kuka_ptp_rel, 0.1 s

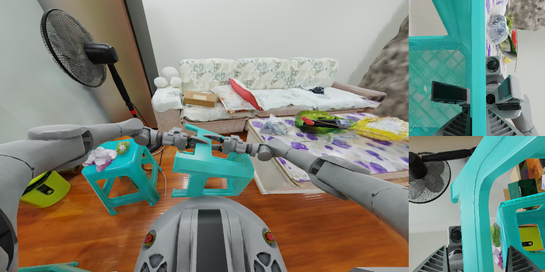R joints -6 -38 -60 -50 121 -60 39, 570 13 530, 28 96 1, -9 4 -100, 65. L joints -21 45 95 -57 -124 60 -43, 536 7 533, 7 -97 -25, -1 -25 97, 13. Base. Camera 42 21 982, 79 -1 -62, -1 -100 0

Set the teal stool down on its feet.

R: PTP_REL {A1 -0.07, A2 -0.12, A3 0.03, A4 -0.20, A5 0.26, A6 0.21, A7 -0.31}
R: GRIP(23.1)
L: PTP_REL {A1 0.00, A2 0.03, A3 -0.08, A4 -0.04, A5 -0.20, A6 -0.02, A7 0.01}
L: GRIP(0.0)
